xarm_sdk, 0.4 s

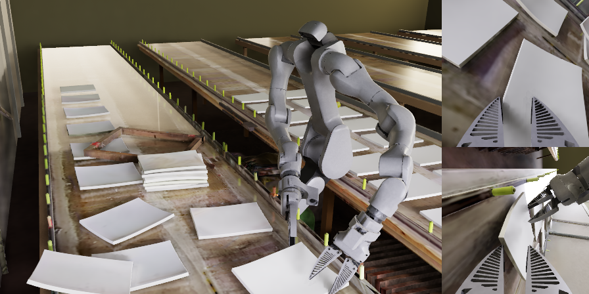R 327 504 70, 38 82 -43, 18 40 90, 47. L 338 712 38, 56 -7 -82, 47 -79 39, 61. Camera 998 1694 875, -32 -88 -34, -94 34 0
right.set_servo_cartesian([326.5, 504.0, 69.6, 115.6, 0.3, 155.5])
right.set_gripper_position(331)
left.set_servo_cartesian([338.0, 712.2, 38.3, 154.8, -24.3, 41.8])
left.set_gripper_position(434)

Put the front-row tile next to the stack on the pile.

right.set_servo_cartesian([325.1, 493.3, 70.2, 115.6, 0.0, 155.9])
right.set_gripper_position(328)
left.set_servo_cartesian([337.8, 694.3, 37.0, 153.6, -24.0, 41.7])
left.set_gripper_position(427)
